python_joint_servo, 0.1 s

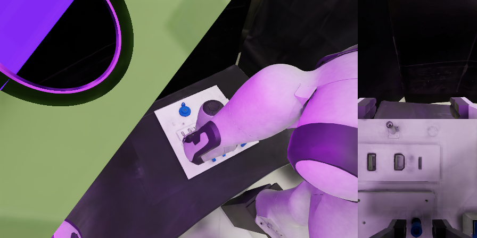R joints 31 19 -15 -154 30 172 39, 387 -186 46, 1 -1 -100, -12 -99 1, 28. L joints 1 -39 0 -158 2 177 45, 463 259 495, 85 2 -53, 1 -100 -2, 78. Camera 197 71 813, 39 -26 -89, -55 -83 0
right.servo_j([0.550, 0.335, -0.257, -2.688, 0.532, 2.999, 0.681])
right.gripper.move(0.028)
left.servo_j([0.022, -0.682, 0.001, -2.765, 0.037, 3.094, 0.777])
left.gripper.move(0.078)

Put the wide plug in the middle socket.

right.servo_j([0.803, 0.109, -0.544, -2.832, 0.221, 2.914, 0.956])
right.gripper.move(0.026)
